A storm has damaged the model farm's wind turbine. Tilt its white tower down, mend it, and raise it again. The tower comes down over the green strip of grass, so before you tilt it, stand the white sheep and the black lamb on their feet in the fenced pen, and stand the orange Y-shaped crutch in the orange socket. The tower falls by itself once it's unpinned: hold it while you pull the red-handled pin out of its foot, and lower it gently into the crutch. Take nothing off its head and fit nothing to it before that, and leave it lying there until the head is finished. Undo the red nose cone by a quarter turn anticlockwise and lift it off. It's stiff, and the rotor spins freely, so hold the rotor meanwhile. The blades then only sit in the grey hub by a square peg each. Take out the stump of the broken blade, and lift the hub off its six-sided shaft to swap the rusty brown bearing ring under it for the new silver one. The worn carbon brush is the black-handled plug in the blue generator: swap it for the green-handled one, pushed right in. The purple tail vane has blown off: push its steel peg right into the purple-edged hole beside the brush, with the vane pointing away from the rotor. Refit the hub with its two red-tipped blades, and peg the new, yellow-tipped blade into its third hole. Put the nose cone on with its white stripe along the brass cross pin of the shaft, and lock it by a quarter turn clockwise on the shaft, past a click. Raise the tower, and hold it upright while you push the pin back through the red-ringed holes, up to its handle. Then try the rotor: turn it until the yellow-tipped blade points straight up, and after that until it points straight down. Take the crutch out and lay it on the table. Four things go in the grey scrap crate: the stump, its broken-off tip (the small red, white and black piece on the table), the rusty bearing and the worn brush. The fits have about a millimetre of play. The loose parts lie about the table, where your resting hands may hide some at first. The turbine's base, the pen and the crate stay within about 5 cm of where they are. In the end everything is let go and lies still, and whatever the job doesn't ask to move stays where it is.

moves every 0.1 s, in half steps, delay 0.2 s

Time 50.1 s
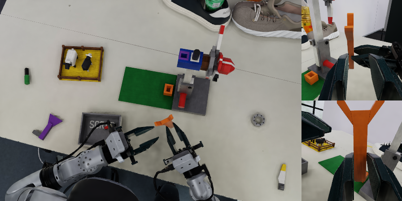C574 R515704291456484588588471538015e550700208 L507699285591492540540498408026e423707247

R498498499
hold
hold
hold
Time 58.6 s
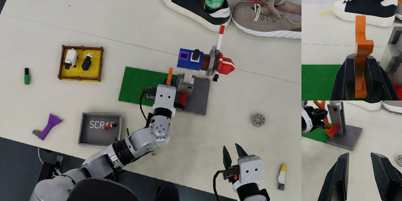C574 R553701277481535592598501520027e555658198 L516716329518524595598501481010e468706263

L504490501
L504494501
L504498499
hold
hold
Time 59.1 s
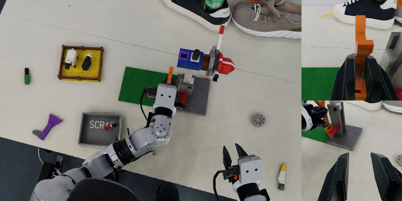C574 R553701277481535592598501520027e555658198 L516715329518523596598501481010e468706263

hold
L501504498
L501508498
L501510498502500499491
L499512498
L499514498
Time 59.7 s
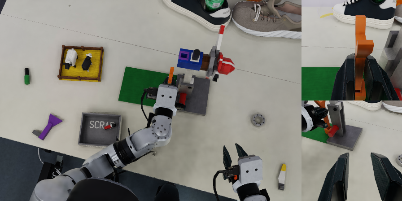C574 R553701277481535592598501520027e555658198 L517715329518523596598502481010e469706263

L501514498
L500516500
L500518500
L500518500
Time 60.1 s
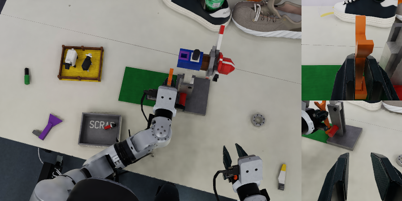C574 R553701277481535592598501520027e555658198 L516717329517522596598502482010e469706263

L499522498
L498522499
L498522499
L499522496
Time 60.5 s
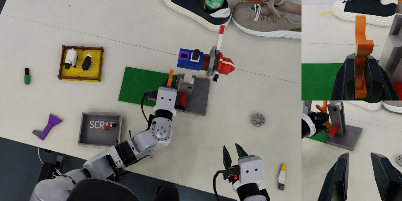C574 R553701277481535592598501520027e555658198 L517719329518521596598501481010e469706262

L499520496
L497520497
L497524495495500503491
L497524495495498503491
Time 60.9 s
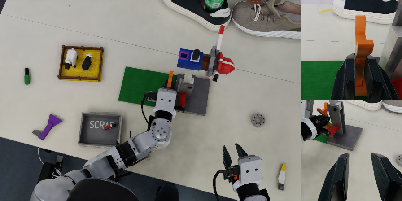C574 R553701277481535592598501520027e555658198 L517722329518521596598501481010e469706262

L495526495493498504491
L494532493489500505491
L494534491489500505491
L492538492488500508491
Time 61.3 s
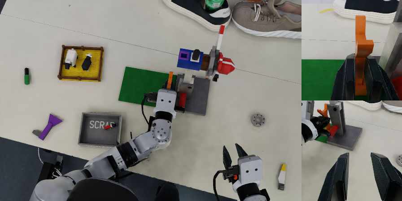C574 R553701277481535592598501520027e555658198 L517722329517520596598501482010e470706262

L491542490486500508491
L500500500500500500491
hold
L498506499
L498506499
Re497524482 L498506499
